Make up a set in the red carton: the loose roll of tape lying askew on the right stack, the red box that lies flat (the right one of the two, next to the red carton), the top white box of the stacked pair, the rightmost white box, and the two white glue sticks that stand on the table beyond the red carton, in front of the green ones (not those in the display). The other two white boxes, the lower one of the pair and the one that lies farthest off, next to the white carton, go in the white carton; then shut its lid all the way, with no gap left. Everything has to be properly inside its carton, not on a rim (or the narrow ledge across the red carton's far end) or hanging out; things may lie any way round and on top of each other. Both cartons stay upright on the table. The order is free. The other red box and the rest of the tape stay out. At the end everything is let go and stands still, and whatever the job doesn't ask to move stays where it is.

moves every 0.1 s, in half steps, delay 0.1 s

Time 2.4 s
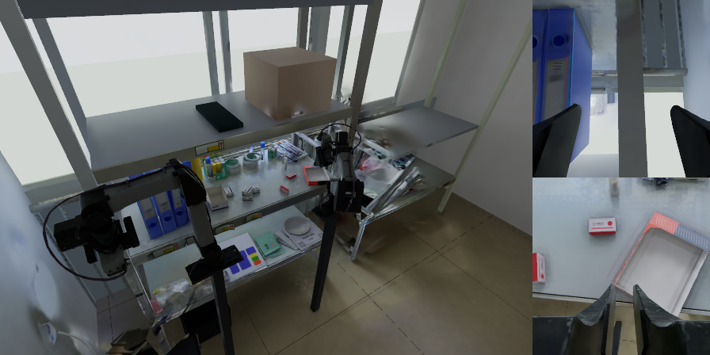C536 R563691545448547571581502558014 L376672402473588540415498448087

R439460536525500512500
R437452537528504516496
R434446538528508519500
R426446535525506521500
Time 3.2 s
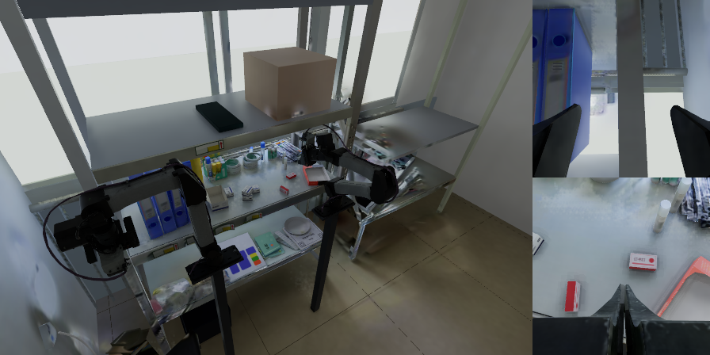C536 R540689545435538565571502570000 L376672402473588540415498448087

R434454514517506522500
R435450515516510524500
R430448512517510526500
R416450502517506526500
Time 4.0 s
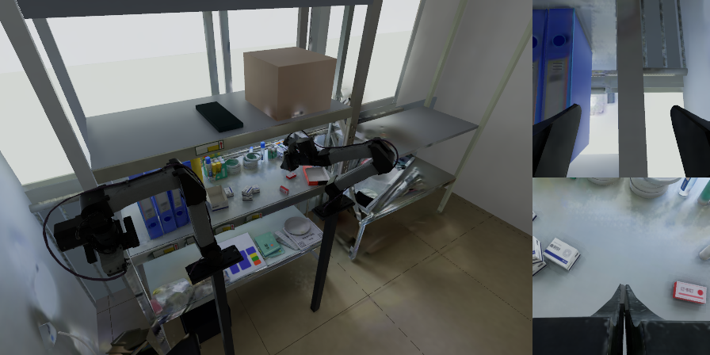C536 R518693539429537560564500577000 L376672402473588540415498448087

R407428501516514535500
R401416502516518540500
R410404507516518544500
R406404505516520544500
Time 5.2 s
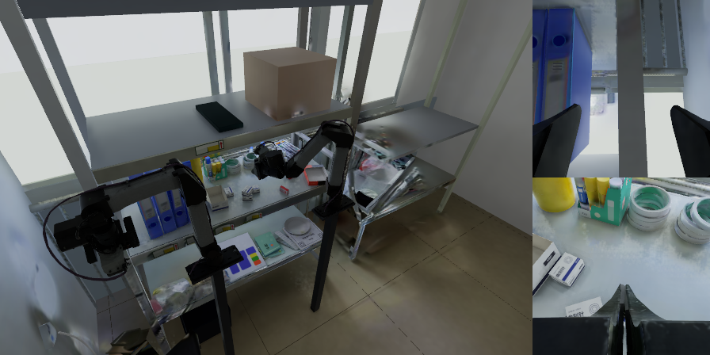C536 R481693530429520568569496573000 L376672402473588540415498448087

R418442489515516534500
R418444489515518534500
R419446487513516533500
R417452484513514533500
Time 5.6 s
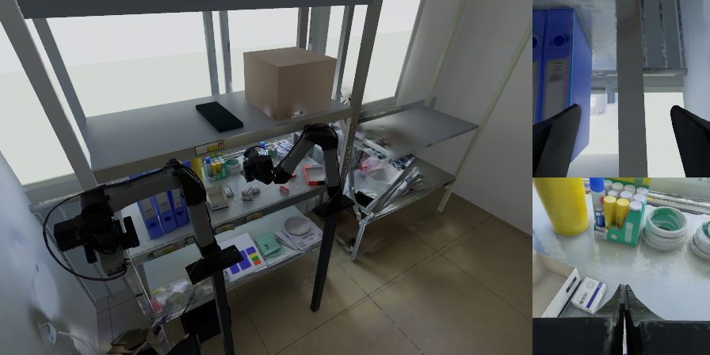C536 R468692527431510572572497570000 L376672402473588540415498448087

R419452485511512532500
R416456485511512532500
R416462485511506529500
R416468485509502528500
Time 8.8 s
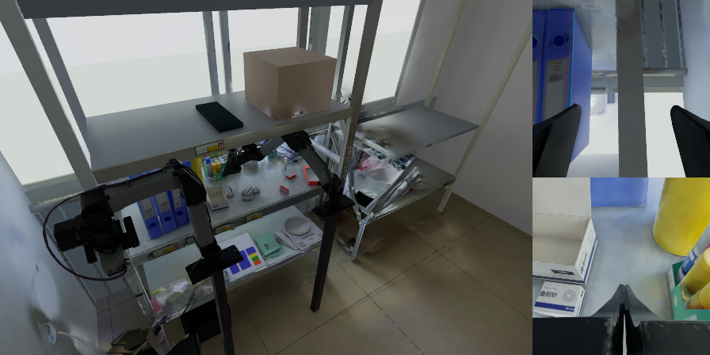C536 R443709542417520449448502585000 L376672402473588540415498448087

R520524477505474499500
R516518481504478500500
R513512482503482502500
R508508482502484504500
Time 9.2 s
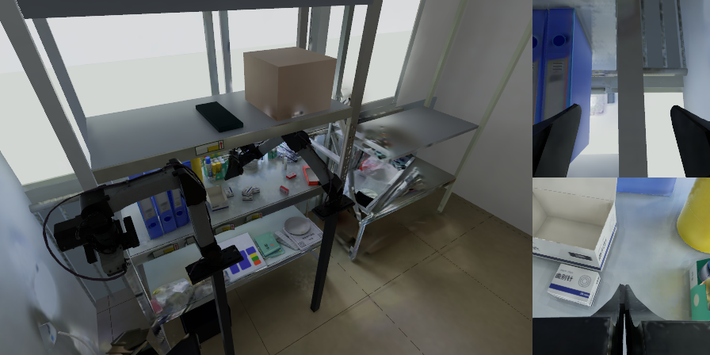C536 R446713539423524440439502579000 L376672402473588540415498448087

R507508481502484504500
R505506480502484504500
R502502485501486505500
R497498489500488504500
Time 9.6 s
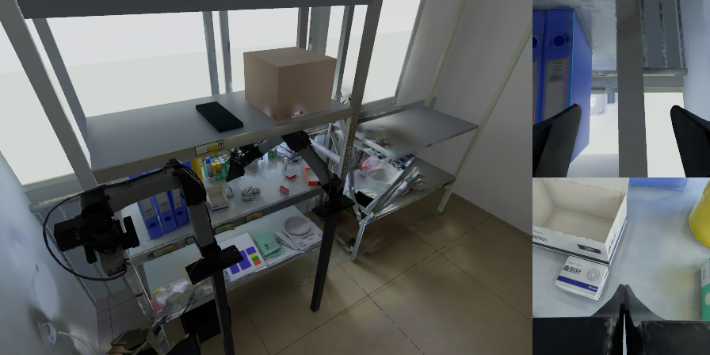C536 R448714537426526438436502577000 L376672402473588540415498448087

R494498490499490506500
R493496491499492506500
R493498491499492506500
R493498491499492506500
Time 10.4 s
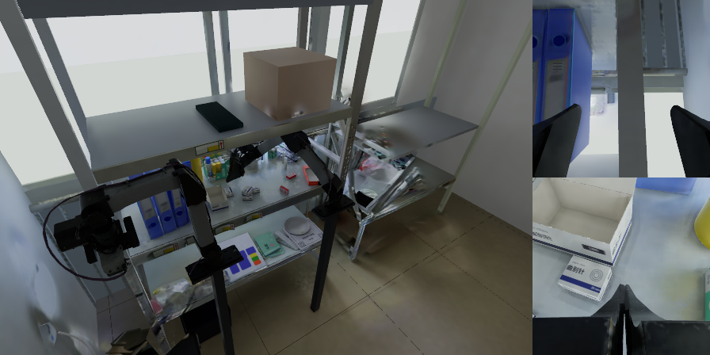C536 R448714536428524435433502574000 L376672402473588540415498448087

R496498500
R496498502
R496498502
R496498502
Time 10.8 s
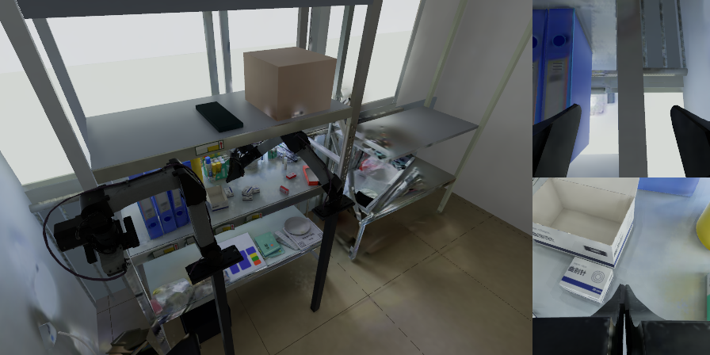C536 R448714536429524434432501574000 L376672402473588540415498448087

hold
hold
hold
hold
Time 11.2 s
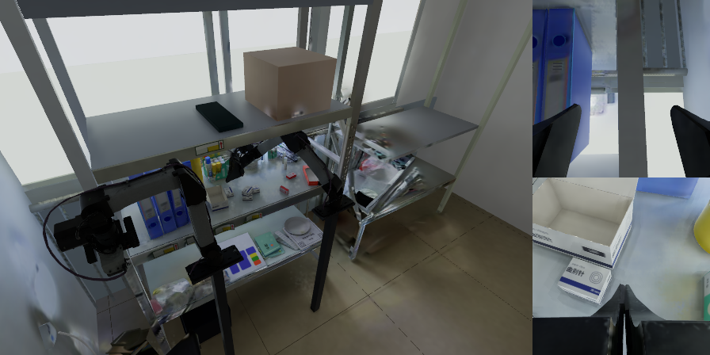C536 R448714536428523434432500574000 L376672402473588540415498448087

hold
R490510494502500501500
R480518486502500504500
R475532479
R476540474501502498500
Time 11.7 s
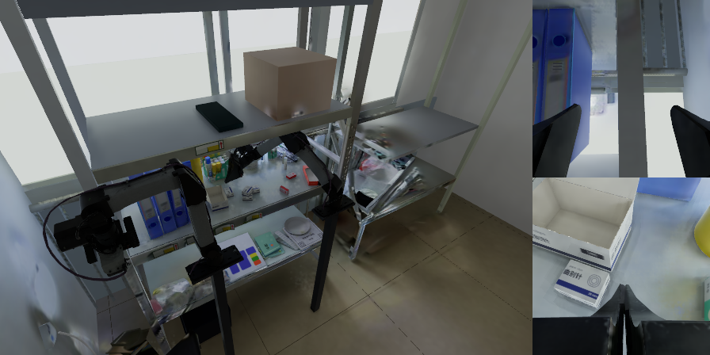C536 R446715535429523434431498573000 L376672402473588540415498448087

R479544476499504495500
R483544481498506492500
R493536491501506491500
R504528498501504491500
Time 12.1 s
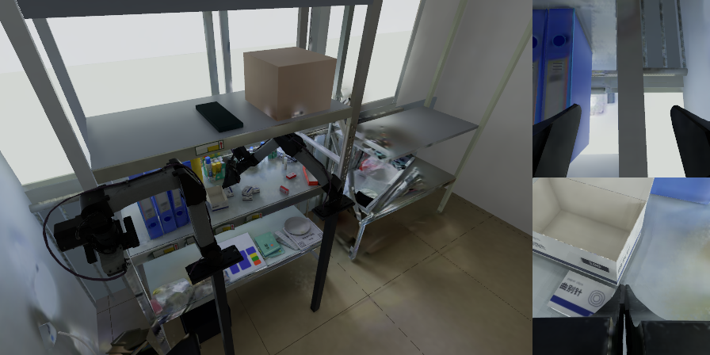C536 R443721529431522431429499571000 L376672402473588540415498448087

R511516493502498492500
R519514483501494494500
R519514483501494494500
R520508477501490494500
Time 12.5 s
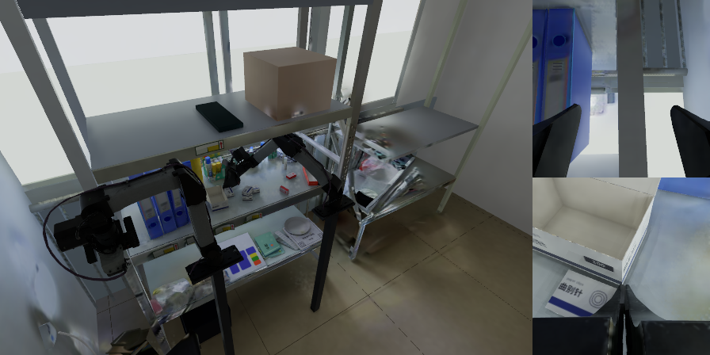C536 R444723527432523430428499570000 L376672402473588540415498448087

R522504474499488495500
R523500472499488495500
R520498477498490496500
R522496478498490496500
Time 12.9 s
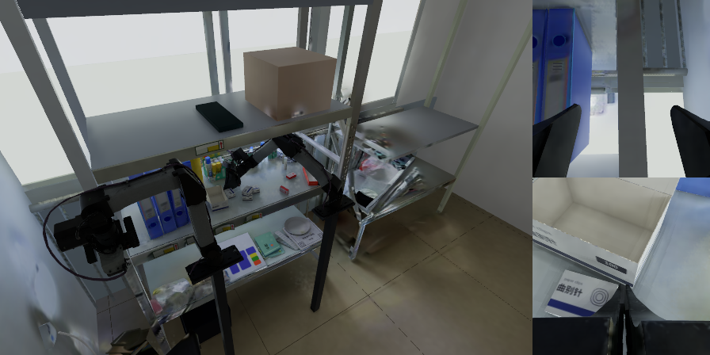C536 R445724525435524428425498566000 L376672402473588540415498448087

R523496476499490495500
R524494475499490495500
R522494474497490494500
R519494479497492494500
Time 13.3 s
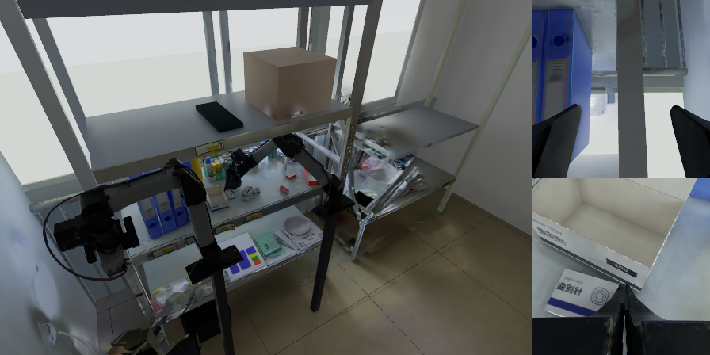C536 R446724523438523425422496563000 L376672402473588540415498448087

R518494485497494494500
R516494489497496494500
R514494492497498494500
R514494492497498494500
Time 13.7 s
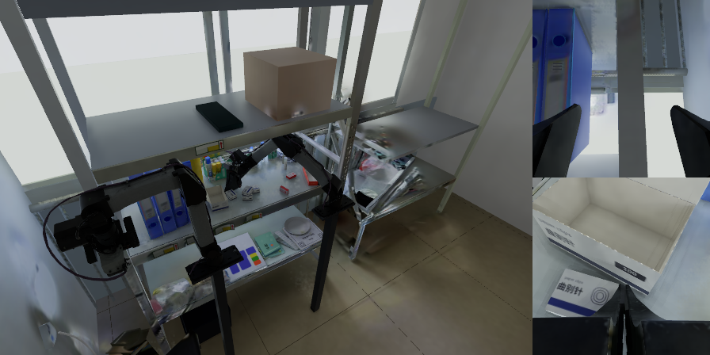C536 R447724521440524424421497561000 L376672402473588540415498448087

R513492494497498494500
R510494494497500494500
R509494496
R506494497
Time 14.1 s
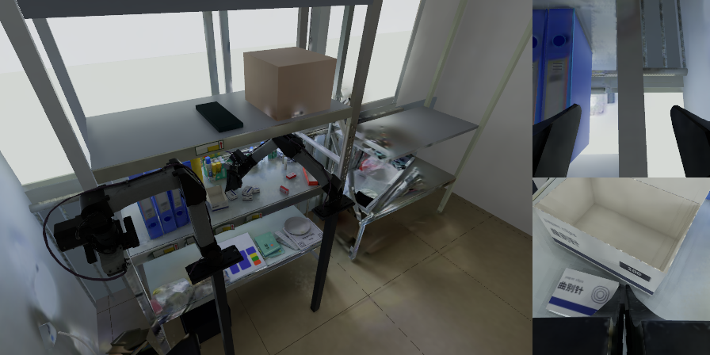C536 R448724521441523423420499560000 L376672402473588540415498448087

R505494499
R504494500
R503494499
R502494501
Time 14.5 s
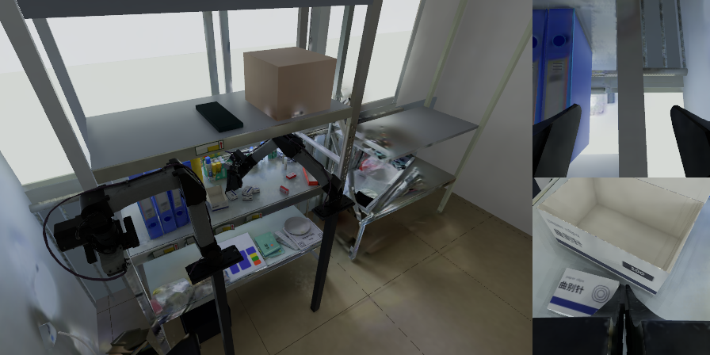C536 R448724520442524422420501560000 L376672402473588540415498448087

R499494502
R496494502
R495496504
R495496504
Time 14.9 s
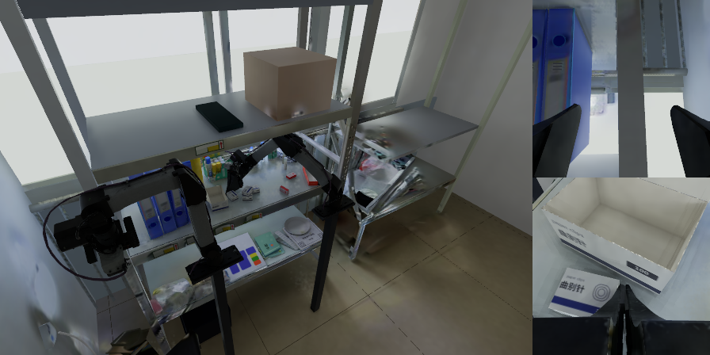C536 R449723520442524422420501560000 L376672402473588540415498448087

R496498502
R496498502
R496498502
R496498502
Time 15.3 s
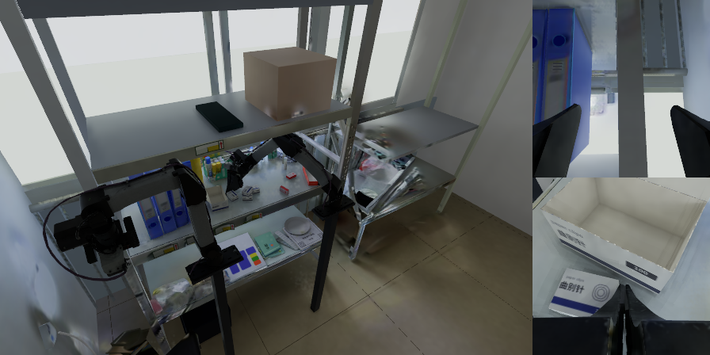C536 R449723520441524423421502561000 L376672402473588540415498448087

R496498502
R511490513500500496500
R524482526495502488500
R523470551503510483500
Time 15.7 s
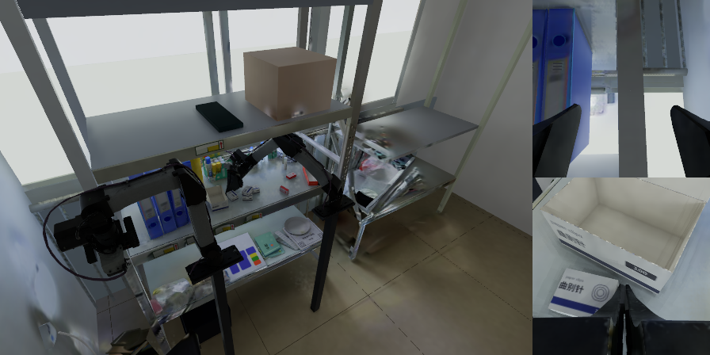C536 R450723520442525423421503561000 L376672402473588540415498448087

R514456575512516484500
R511460599517524480514
R515470609520530474507
R518488580514524476500
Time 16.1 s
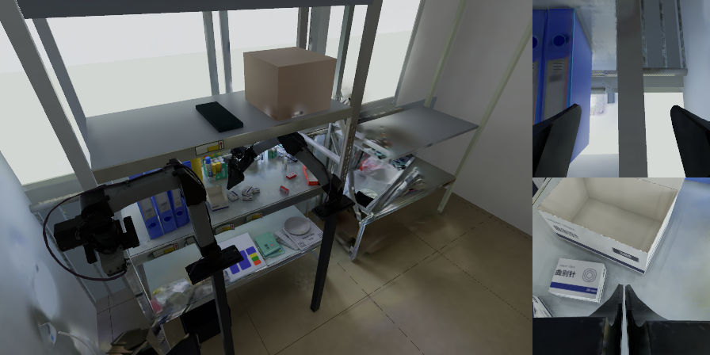C536 R451718529438533429426506567006 L376672402473588540415498448087

R529498577511524469500
R531498581511526465506
R526494571510522471506
R533494578509526468511
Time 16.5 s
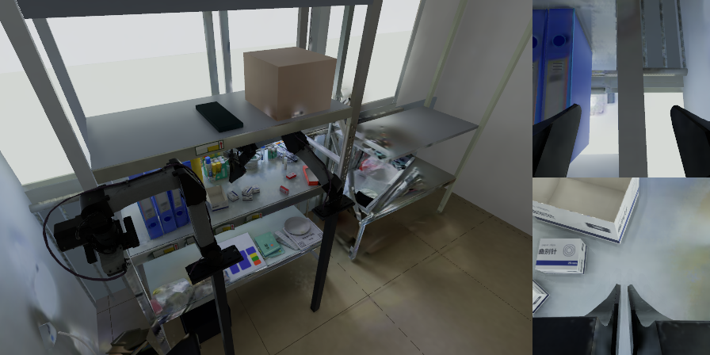C536 R452716540435546439435508575008 L376672402473588540415498448087

R545496582507528465508
R540494570505526468505
R542486578508526470508
R548488579508528470508
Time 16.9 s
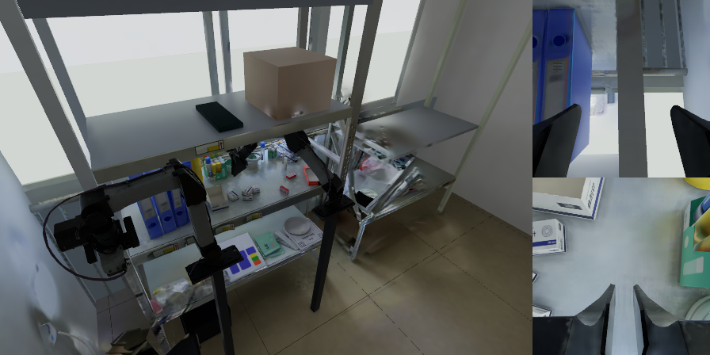C536 R455713550434557450445510583019 L376672402473588540415498448087

R546484576508526470505
R550482580509528473507
R553482584511528474507
R558492583510528471500
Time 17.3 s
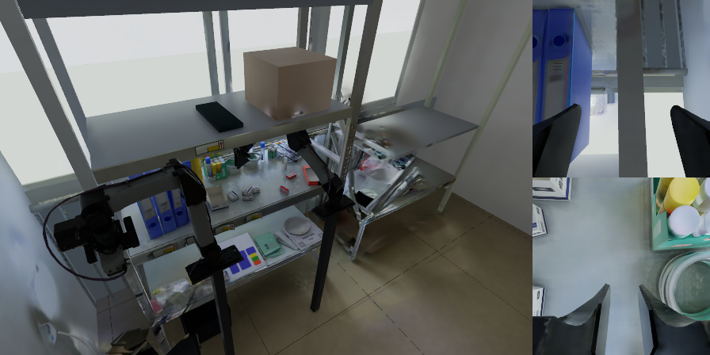C536 R459707561434566463456507590029 L376672402473588540415498448087

R561490587511528474500
R560496588512530475500
R561514582508528475500
R549528559503520476500
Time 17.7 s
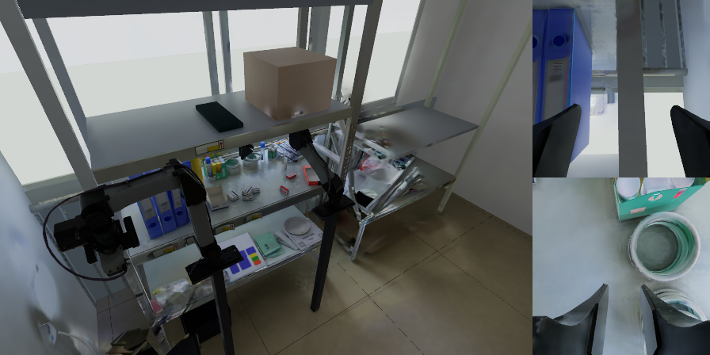C536 R465699573435573478469501595031 L376672402473588540415498448087

R548534549501518478500
R548552540498518476500
R554562539496518472500
R551558539496518475500
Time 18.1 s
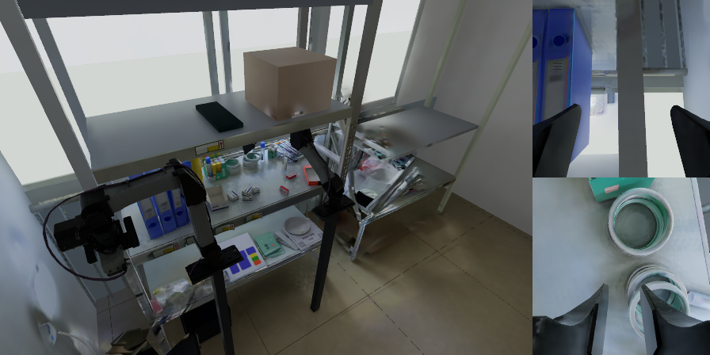C536 R469696580437577487476497597031 L376672402473588540415498448087

R545554534497514477500
R540552530496512479500
R537552524495510481500
R535552523495510481500
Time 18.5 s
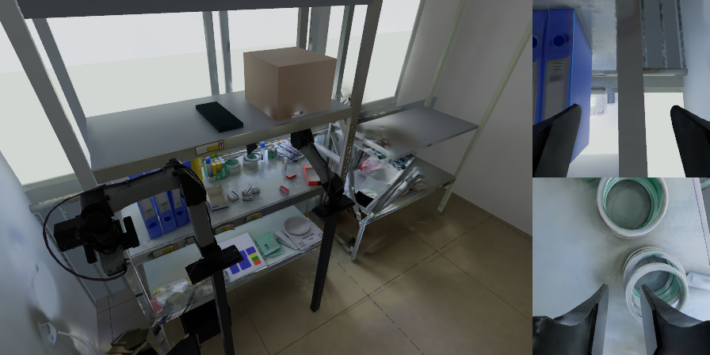C536 R474697583441580491481496598031 L376672402473588540415498448087

R537554524495510481500
R538554522496512479500
R536554521495510481500
R531552518494508483500
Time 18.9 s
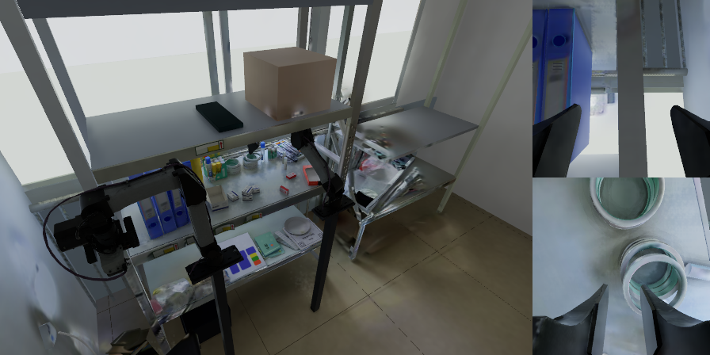C536 R476698584444583494483495598031 L376672402473588540415498448087

R529550514493508484500
R527550513492506486500
R525550512491506488500
R523548511491506488500
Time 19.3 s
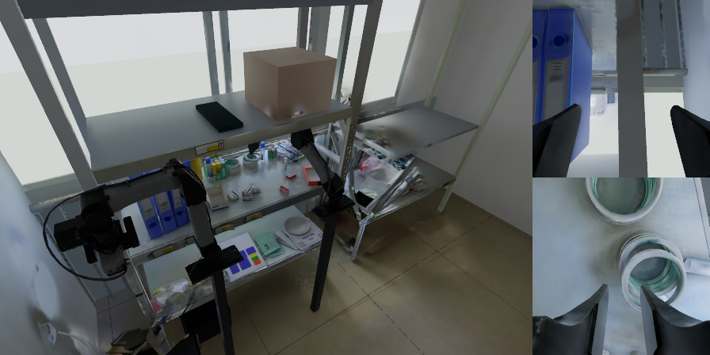C536 R477698585446584496484495599031 L376672402473588540415498448087

R522546510493504489500
R513538505493502491500
R504516500
hold
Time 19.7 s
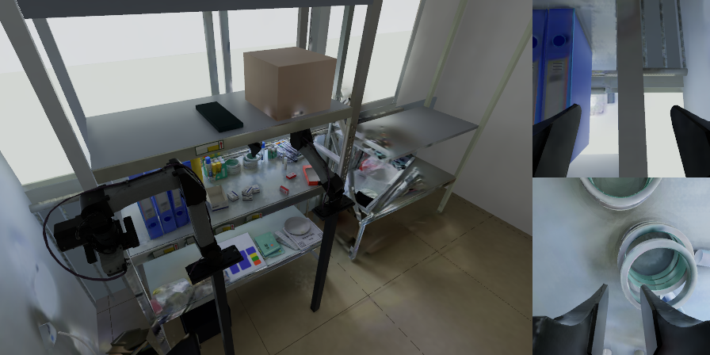C536 R480705586450586493487500599031 L376672402473588540415498448087

R495488501
R495488501
R495490501
R498498499
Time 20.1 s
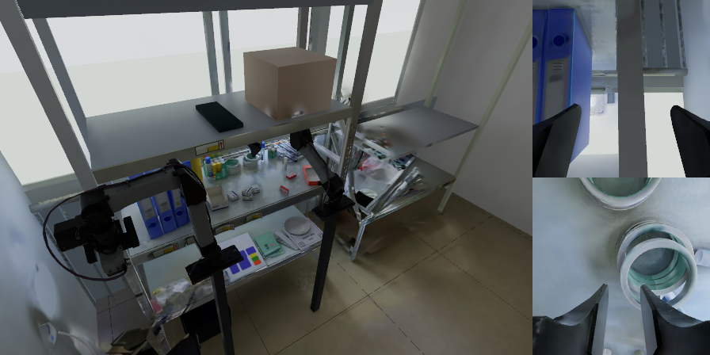C536 R480705586450586494487500599031 L376672402473588540415498448087

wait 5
R494510503502500501500
R489522507502500504500
R490532508
R491534507
R490520506504500505500
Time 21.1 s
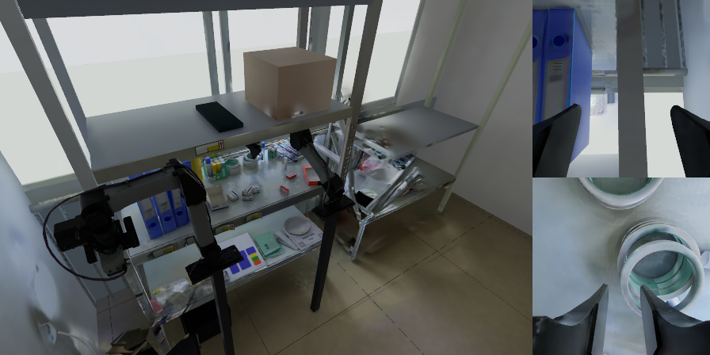C536 R480710586451587492487501599031 L376672402473588540415498448087

R488500509506500506500
R488492509508500507500
R491496507506500506500
R494502503
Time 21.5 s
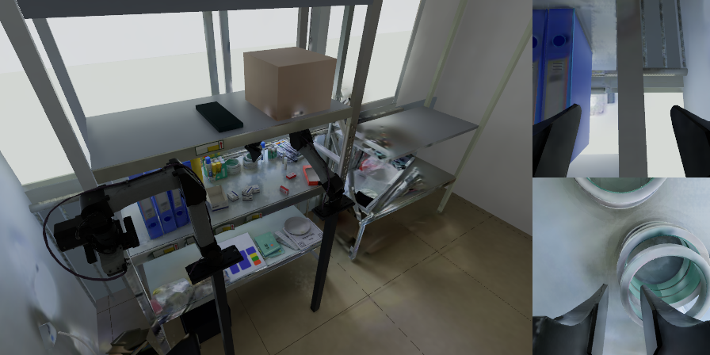C536 R480713586451587492487501599031 L376672402473588540415498448087

R495498501502500504500
R494494503
R494488503504500505500
R494488503
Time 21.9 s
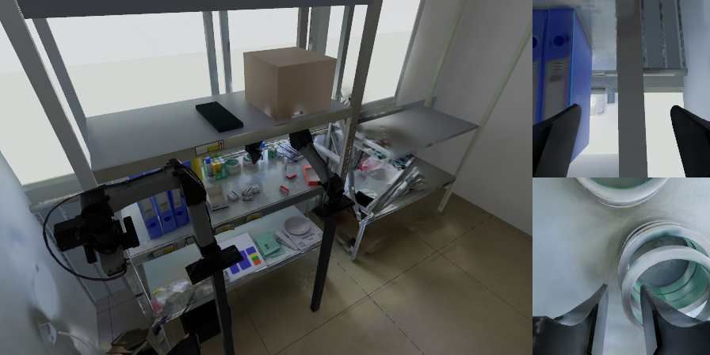C536 R480716586452587492487502599031 L376672402473588540415498448087

R494482503504500505469
R494482503504500505469
R495482501504500505485
R496484502503500502492
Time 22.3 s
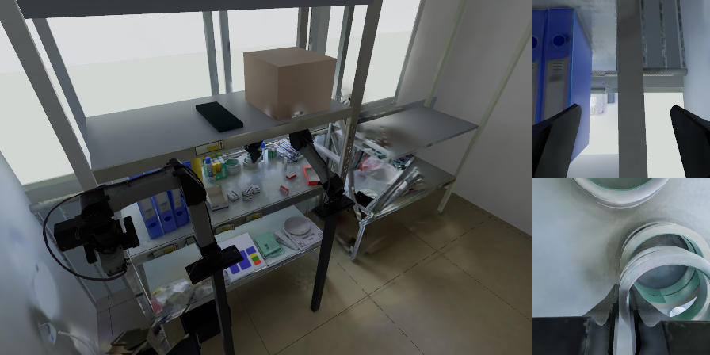C536 R480717586452587492487502599009 L376672402473588540415498448087

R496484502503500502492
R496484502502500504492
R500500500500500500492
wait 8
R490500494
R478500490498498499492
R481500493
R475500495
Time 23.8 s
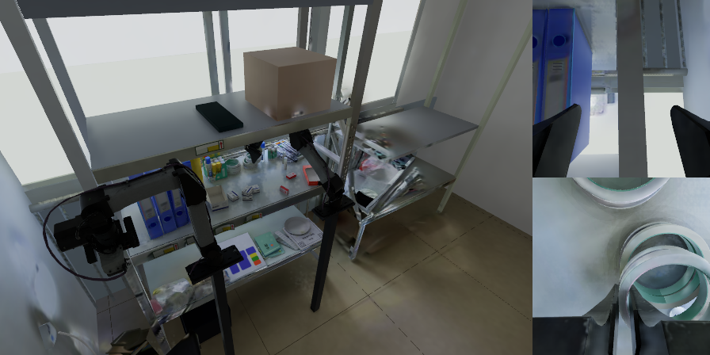C536 R479715586451587493487501599009 L376672402473588540415498447087

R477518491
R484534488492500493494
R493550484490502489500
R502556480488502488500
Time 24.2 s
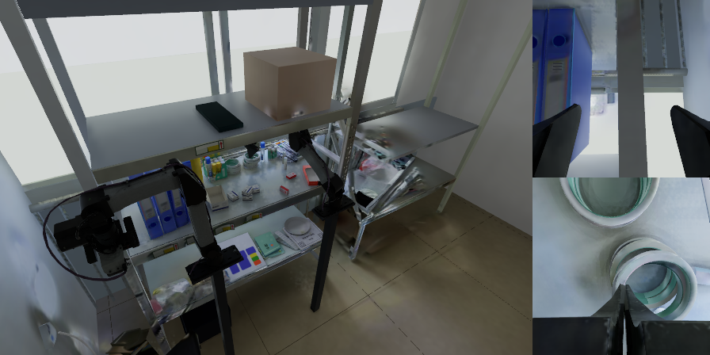C536 R475709588447585496486496599000 L376672402473588540415498447087

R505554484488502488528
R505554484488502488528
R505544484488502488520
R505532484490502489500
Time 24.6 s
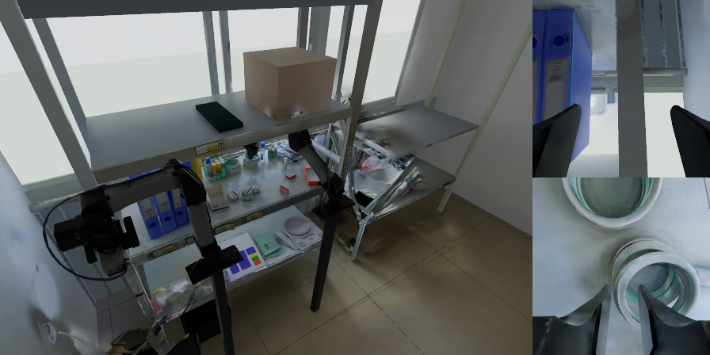C536 R475710587447585495486497599027 L376672402473588540415498447087

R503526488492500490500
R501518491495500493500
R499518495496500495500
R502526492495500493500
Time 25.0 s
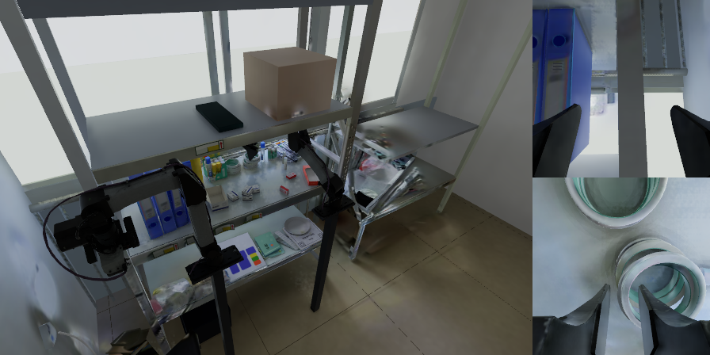C536 R475710587448585494486498599028 L376672402473588540415498447087

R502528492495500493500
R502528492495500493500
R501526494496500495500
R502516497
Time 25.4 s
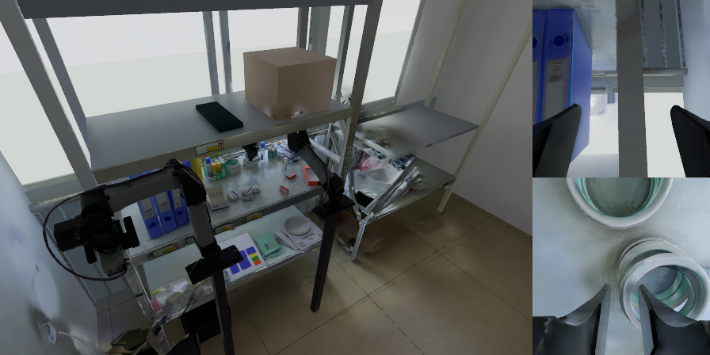C536 R475712586450586493486500599028 L376672402473588540415498447087

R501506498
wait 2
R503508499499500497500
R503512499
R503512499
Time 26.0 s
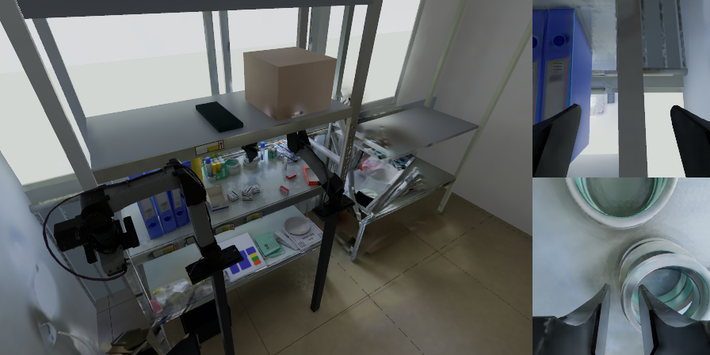C536 R475713586451587492486501599028 L376672402473588540415498447087

R501510498
R501510498497500498472
R501508498497500498472
R501506498498500499488
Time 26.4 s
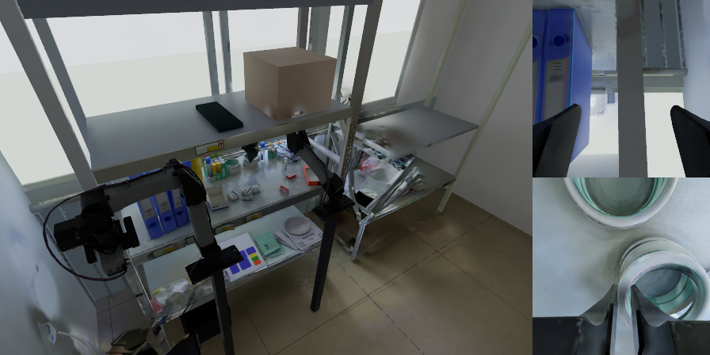C536 R475714586451587492486501599010 L376672402473588540415498447087

R500504500500500500493
R500504500500500500493
R501504498498500499493
R501504498
R501504498
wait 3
R505482503503504499493
R510460506507508500493
R509448505515518490493
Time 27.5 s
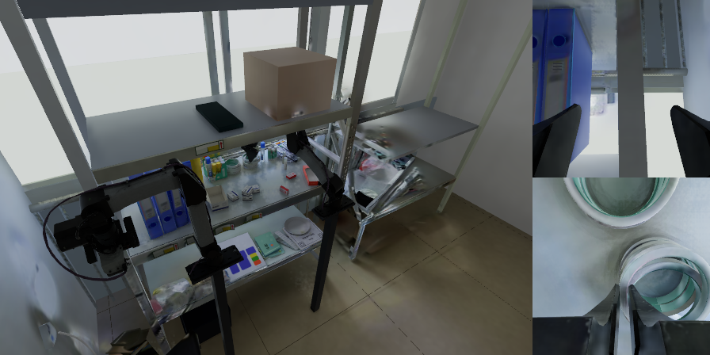C536 R475714586452587492487502599008 L376672402473588540415498448087

R507438504524528484493
R490436485532534477493
R473436470539534474493
R464432458544536477493
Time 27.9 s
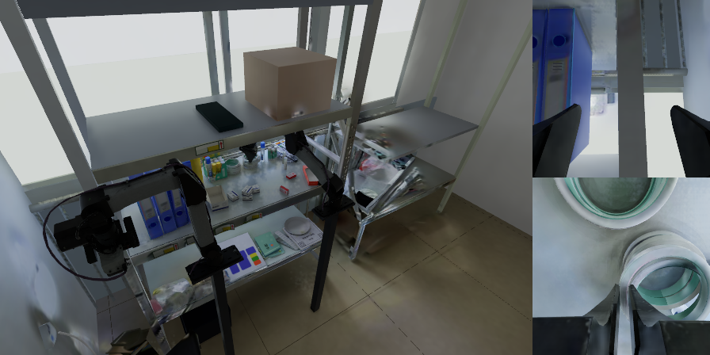C536 R475714583462592502496496600008 L376672402473588540415498448087

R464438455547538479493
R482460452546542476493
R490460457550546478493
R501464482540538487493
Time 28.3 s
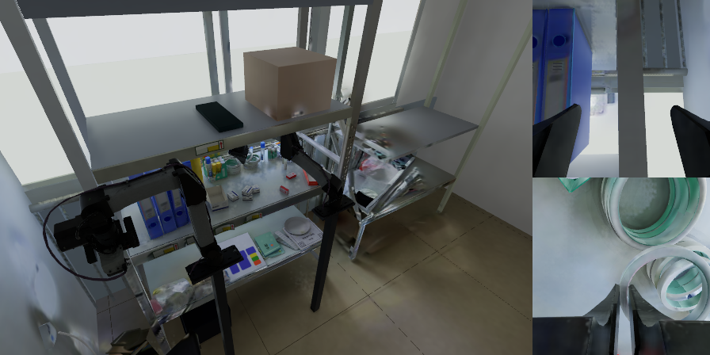C536 R466708570474594524506477597008 L376672402473588540415498448087

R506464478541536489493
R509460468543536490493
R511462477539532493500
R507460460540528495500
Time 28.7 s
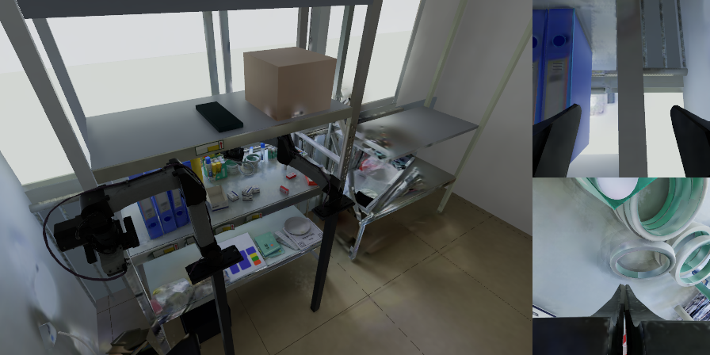C536 R464706562485589542517460590000 L376672402473588540415498448087

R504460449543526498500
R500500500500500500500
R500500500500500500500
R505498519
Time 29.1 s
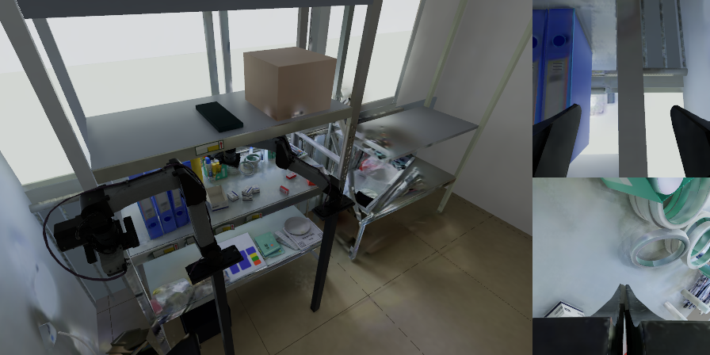C536 R461705552488585551520451585000 L376672402473588540415498448087

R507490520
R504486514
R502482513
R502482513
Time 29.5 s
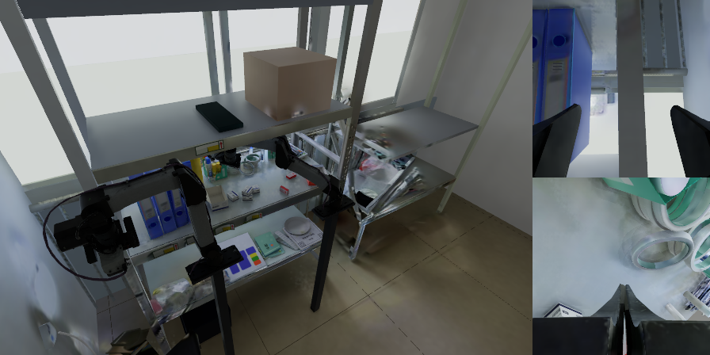C536 R462707554489586550520453586000 L376672402473588540415498448087

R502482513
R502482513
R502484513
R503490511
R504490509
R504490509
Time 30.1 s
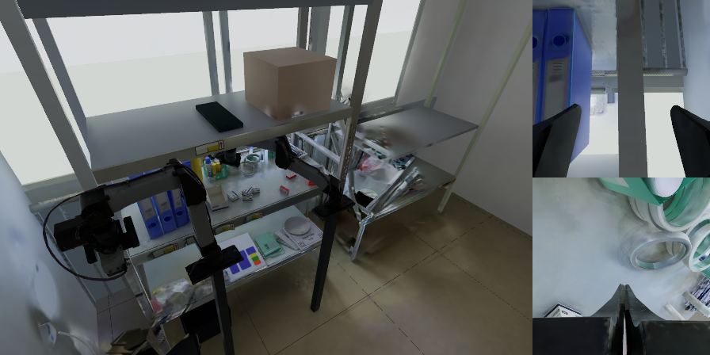C536 R461706554488586550520453586000 L376672402473588540415498448087

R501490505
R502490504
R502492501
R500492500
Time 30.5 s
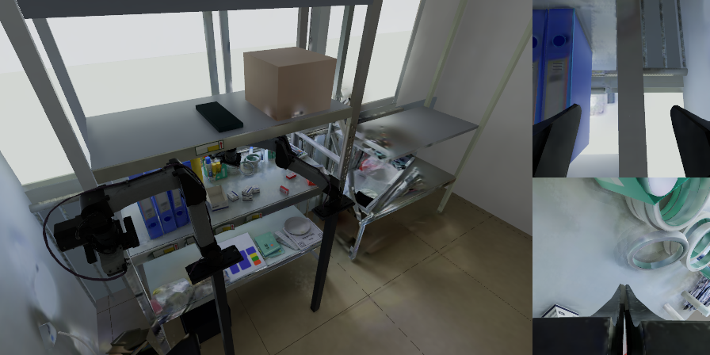C536 R462706555489585551520452585000 L376672402473588540415498448087

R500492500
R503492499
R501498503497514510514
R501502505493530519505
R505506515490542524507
